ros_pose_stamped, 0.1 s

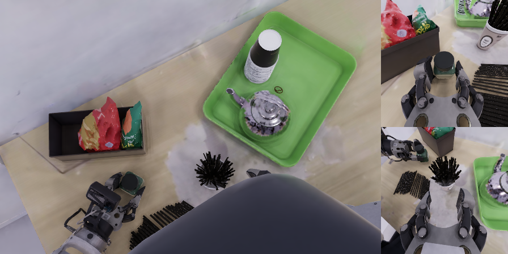R 217 -156 122, 75 44 -50, 47 -88 -8, 64. L 361 59 53, 47 -82 -31, -87 -50 0, 51. Camera 183 -3 1096, 21 -12 -97, -50 -86 0
right_pose: {position: {x: 0.2170, y: -0.1563, z: 0.1219}, orientation: {x: -0.844, y: -0.188, z: -0.477, w: 0.155}}
right_gripper: {position: 0.0644}
left_pose: {position: {x: 0.3609, y: 0.0591, z: 0.0532}, orientation: {x: 0.700, y: -0.406, z: 0.508, w: 0.294}}
left_gripper: {position: 0.0514}

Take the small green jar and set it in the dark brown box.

right_pose: {position: {x: 0.2193, y: -0.1529, z: 0.1046}, orientation: {x: -0.843, y: -0.175, z: -0.485, w: 0.155}}
right_gripper: {position: 0.0649}
left_pose: {position: {x: 0.3611, y: 0.0581, z: 0.0445}, orientation: {x: 0.702, y: -0.406, z: 0.507, w: 0.293}}
left_gripper: {position: 0.0407}
